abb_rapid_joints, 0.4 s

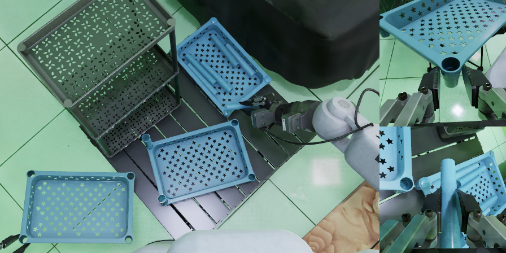R joints -34 33 -28 99 -6 1 -34, 453 -102 138, 35 60 -72, 83 15 54, 18. L joints 142 -51 -77 -91 -36 -28 66, 94 458 191, 53 -55 -64, -71 -70 1, 24. Camera 103 47 1340, 24 0 -97, -1 -100 0
T_ROB_R: MoveAbsJ [-33.6,33.3,-28.1,99.0,-5.8,0.6,-34.0], vmax, fine, tool0;
T_ROB_R: g_MoveTo 17.7;
T_ROB_L: MoveAbsJ [141.9,-51.5,-76.9,-91.4,-36.1,-27.9,65.8], vmax, fine, tool0;
T_ROB_L: g_MoveTo 24.2;

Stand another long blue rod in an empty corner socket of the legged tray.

T_ROB_R: MoveAbsJ [-36.9,27.1,-29.7,103.8,-18.7,12.7,-29.4], vmax, fine, tool0;
T_ROB_R: g_MoveTo 0.0;
T_ROB_L: g_MoveTo 0.0;
